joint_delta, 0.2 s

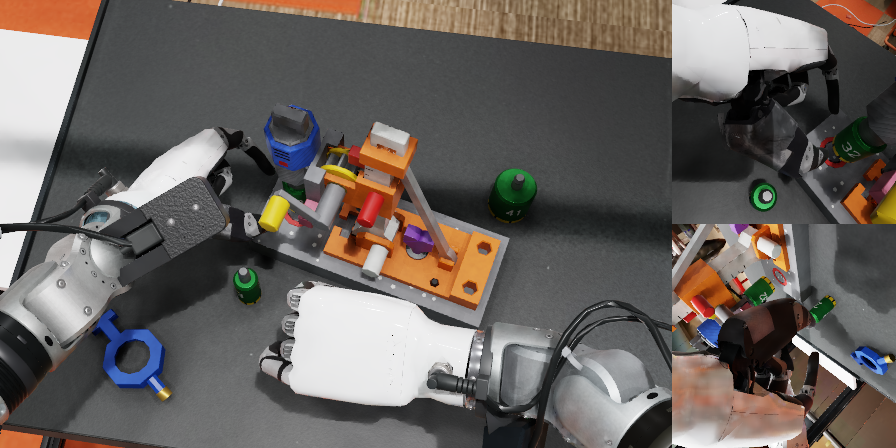R joints -58 -51 78 10 -74 -18 -40, 273 22 98, 33 46 -82, -29 88 38, 30, tips 11 82 183, 0 127 183, -11 82 116, -28 85 117, -46 87 119. L joints -47 38 -47 29 -20 16 0, 421 77 68, 20 -70 -69, -96 -28 0, 41, tips 6 -75 186, -4 -133 182, -16 -84 118, -33 -83 117, -51 -87 118. Camera 93 -33 765, 40 6 -91, 14 -99 0

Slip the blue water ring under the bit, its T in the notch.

R482556516442451527613499t500500500i500499500 L500500500500500500500507t500499500i500501500m500500500
